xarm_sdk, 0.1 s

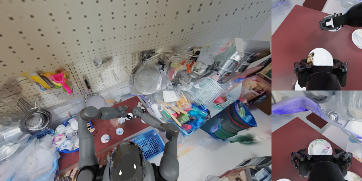R 689 -128 26, 58 -21 -78, -35 -94 -1, 102. L 604 15 12, 34 -29 -89, -65 -76 0, 89. Camera -86 -19 1245, 66 -3 -75, -3 -100 2
right.set_servo_cartesian([689.0, -127.5, 25.8, -179.5, -38.3, -20.5])
right.set_gripper_position(850)
left.set_servo_cartesian([603.9, 15.0, 12.1, -179.9, -26.5, -40.3])
left.set_gripper_position(741)

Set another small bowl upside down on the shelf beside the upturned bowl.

right.set_servo_cartesian([694.4, -129.3, 15.5, -179.9, -38.3, -20.1])
left.set_servo_cartesian([606.6, 15.5, 8.8, -179.8, -26.7, -40.1])
left.set_gripper_position(638)
